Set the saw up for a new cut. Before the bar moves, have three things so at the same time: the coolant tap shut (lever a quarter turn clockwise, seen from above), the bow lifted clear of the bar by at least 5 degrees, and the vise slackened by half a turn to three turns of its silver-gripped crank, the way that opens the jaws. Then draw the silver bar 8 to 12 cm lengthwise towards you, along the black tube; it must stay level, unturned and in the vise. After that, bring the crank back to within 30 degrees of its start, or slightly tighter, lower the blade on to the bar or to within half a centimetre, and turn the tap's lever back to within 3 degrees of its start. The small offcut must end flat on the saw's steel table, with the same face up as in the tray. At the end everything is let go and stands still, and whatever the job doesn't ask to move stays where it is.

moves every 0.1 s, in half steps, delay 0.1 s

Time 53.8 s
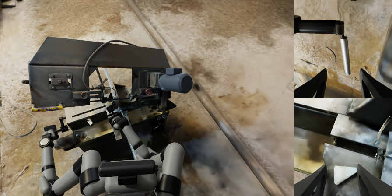C557 R443786394460577550579501561043e512750307 L338796369476588541532547418048e393733272

R504446494
R496432498
R492454498
R492470504
R494482506
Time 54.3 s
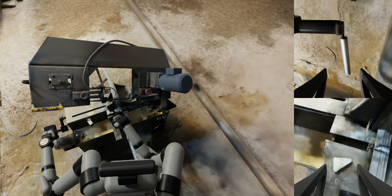C557 R446779392461578549580501560043e512750307 L338796369476588541532547418048e393733272

R492484506
R492484504
R494482506
R492486504
R496492502
R496494500
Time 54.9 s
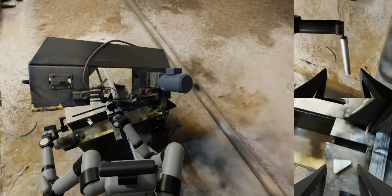C557 R446778392461577550580501561043e512750307 L338796369476588541532547418048e393733272

hold
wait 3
R504500508504502502500e504502496
R517498527516512507500e511510487
R536494546525528513500e519518475
R558502545527538515500e524522465
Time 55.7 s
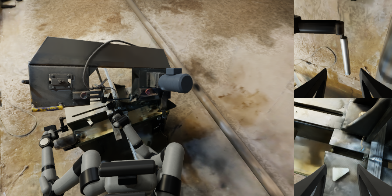C557 R445774396460570559583499556043e513750306 L338796369476588541532547418048e393733272

R566508536523536513500e522522465
R549508521514526509500e515514473
R526508507504512504500e507506488
R510504503
R508504500
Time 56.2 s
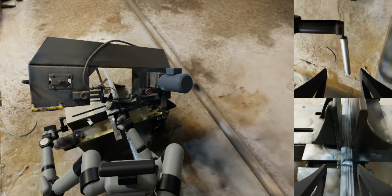C557 R455774403469558575593500538043e516753301 L338796369476588541532547418048e393733272

R508506500
R506506500
R504504500
hold
hold
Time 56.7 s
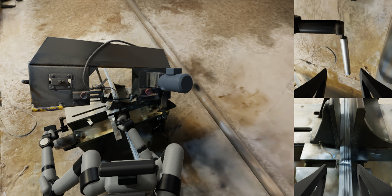C557 R456774403470558576593500537043e516754301 L338796369476588541532547418048e393733272

hold
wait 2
L492520506498500498500
L483542509494500498500
L477546513494498498500
L477530525498498498500
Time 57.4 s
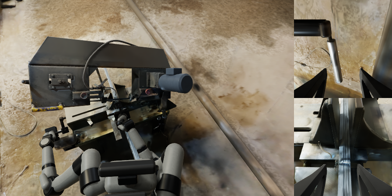C557 R456774403470558576593500537043e516754301 L336803368477590536533542415048e392732276

L485528525
L491530524
L497518516502500500495
L506508508502500500495
L504502502502500500491
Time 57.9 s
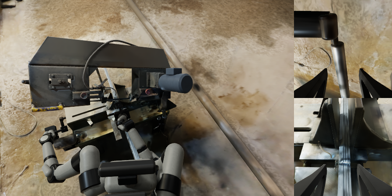C557 R456774403470558576593500537043e516754301 L332809372477591536534542416045e393729289

L504504502500500500491
L504502502500500500491
L502502502502500500491
L500502500500500500491
L502502500500500500491
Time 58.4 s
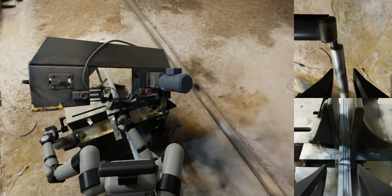C557 R456774403470558576593500537043e516754301 L332809373477590536534542416027e393730289

L500498500500500500491
L500500500500500500491
L500500500500500500492
L500500500500500500493
L500500500500500500495
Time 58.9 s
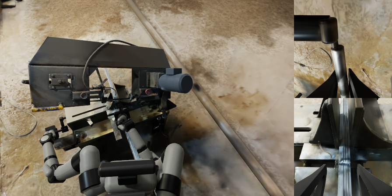C557 R456774403470558576593500537043e516754301 L332809373477590536533543416015e394730289

L500500500500500500495
L498488500504500500505
L496478498508500502500
L496470498510502505500
L494466500512502507500
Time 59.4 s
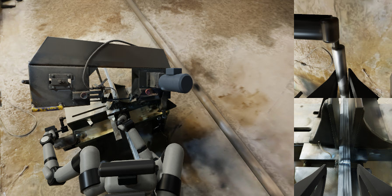C557 R456774403470558576593500537043e516754301 L332808372476589539534545417015e394731285

L492458504520500509500
L492450506527500511500
L492446508529500514500e497502452
L489444509531500516500e498502458
L489440513531502516500
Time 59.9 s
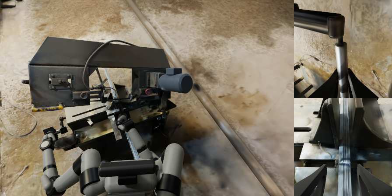C557 R456774403470558576593500537043e516754301 L333801372471580552531560426013e394734275

L489436517531500516500
L489434523531500514514
L491432528531500514500
L494432532523500511500
L500434534518500509500
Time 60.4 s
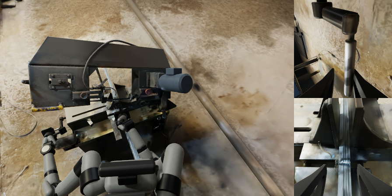C557 R456774403470558576593500537043e516754301 L332792373463563569525578442027e396737268

L502430542516502509495
L503424550516504507495
L505416562512504507500e485484521
L506406574508504506500
L505402588504506504500
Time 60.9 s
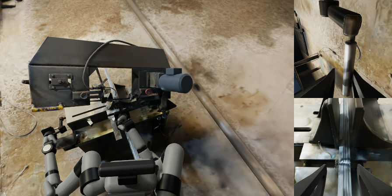C557 R456774403470558576593500537043e516754301 L332791373460562568526578443024e397737268

L505406590502506502500
L506428584500506500500
L504450572496504498500
L501466562496504498500
L493466558498504500500
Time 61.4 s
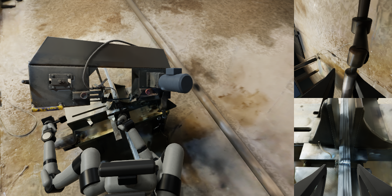C557 R456774403470558576593500537043e516754301 L332782388463569562527572437023e392731280

L491470552
L487472547
L490478538508500502500
L492478532510500505500
L498478508508500502511
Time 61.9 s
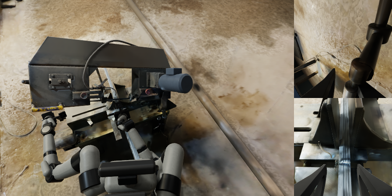C557 R456774403470558576593500537043e516754301 L330781395463570561526571435023e392727289

L504474492504502500511
L511472475500502500507
L512474463
L516470463498500500500
L518478461e489494447
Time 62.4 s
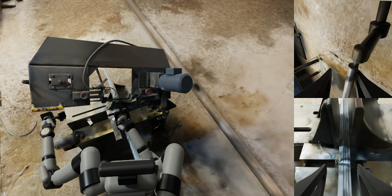C557 R456774403470558576593500537043e516754301 L332775391463568563526573437034e391729282

L513490477e490492469
L505506488
L502508494
L502506496
L504506498
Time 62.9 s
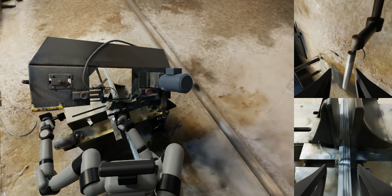C557 R456774403470558576593500537043e516754301 L334771388462568563525573436034e390728276

L504504500
hold
hold
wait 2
L512514495502502500466
L526530491506502502466
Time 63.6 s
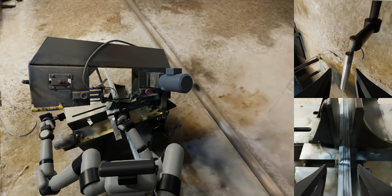C557 R456774403470558576593500537043e516754301 L334772388463568563525573436027e390728275

L531540488508502504481
L531546486508500502500
L531540488510500503500
L530536492510502505500
L526528507506502504500
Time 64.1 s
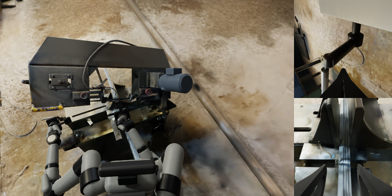C557 R456774403470558576593500537043e516754301 L342781386463563568524577441000e393733272

L521518523
L505500524
L487478523506498504500
L481484513504498504500
L487492509
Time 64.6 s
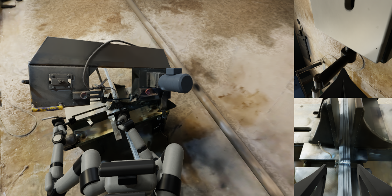C557 R456774403470558576593500537043e516754301 L347785389464562570523578442000e395735273

L489494509
L491492510
L489488513
L489488515
L489490517
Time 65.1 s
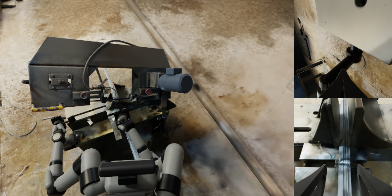C557 R456774403470558576593500537043e516754301 L346784391463562570523578443000e395734276

L489488519
L489490521
L489490523
L489492523
L489494521
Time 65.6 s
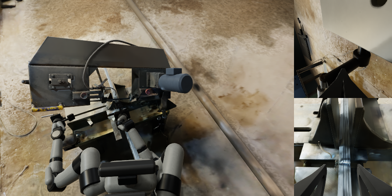C557 R456774403470558576593500537043e516754301 L344783395463562569523578442000e394733280

L489496521
L489498521
L489500521
L489502519
L491502518
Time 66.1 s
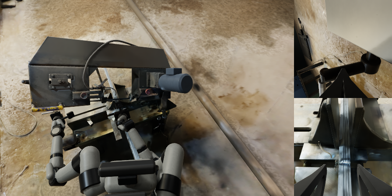C557 R456774403470558576593500537043e516754301 L342784399463562570523579443000e395732286

L491504516
L491506516
L491508516
L496498502502496496530
L501486490506494492530
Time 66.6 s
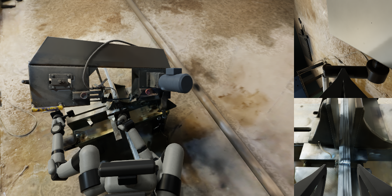C557 R456774403470558576593500537043e516754301 L341785403463561570523579443004e396732292

L501488490519480473523
L501506490526470455505
L502510496531466448500e528530501
L508512500533466446500e530528506
L502504500533466448500
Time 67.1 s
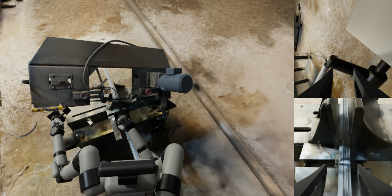C557 R456774403470558576593500537043e516754301 L340783402466558574554576464029e399736290

L498500498533464450500
L500504498533464448500
L504508500535464448500
L502502502535464448500
L502500504535464448500
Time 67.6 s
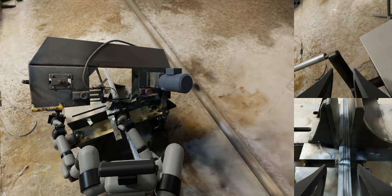C557 R456774403470558576593500537043e516754301 L341783402468550581591541510029e410744294

L500498504535464448500
L502500504533464448500
L502502504520480469500
L502500506507494490500
hold
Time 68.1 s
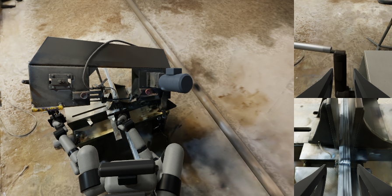C557 R456774403470558576593500537043e516754301 L341782402465543583592501538029e419746300

hold
hold
hold
hold
hold
hold
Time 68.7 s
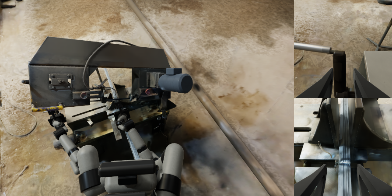C557 R456774403470558576593500537043e516754301 L341783402465543583592500538029e419746301

L496506506
L491512514
L489512517
L487506519
L489500511
L496498506
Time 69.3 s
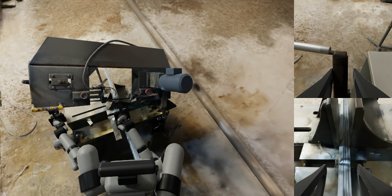C557 R456774403470558576593500537043e516754301 L339786405465543583592499539029e417742305

L498500502500498502494
L500502500498498502494
L500500502500500502489
L502498502500502502489
L502498502500502500490
